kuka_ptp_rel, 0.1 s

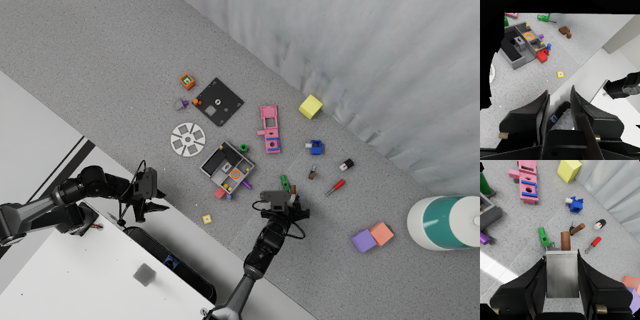R joints 8 97 -79 0 38 -31, 460 -235 112, 65 8 -75, 54 -75 39, 37. L joints -26 69 -65 -31 59 21, 217 65 179, 29 -62 -73, -72 -65 26, 31. Camera 274 -165 1503, 13 9 -99, 61 -79 1

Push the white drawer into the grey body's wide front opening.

R: PTP_REL {A1 2.95, A2 -4.54, A3 5.86, A4 -5.04, A5 -6.01, A6 2.06}
R: GRIP(0.0)
L: PTP_REL {A1 -0.87, A2 0.21, A3 0.64, A4 -0.97, A5 -1.86, A6 -0.12}
L: GRIP(32.0)
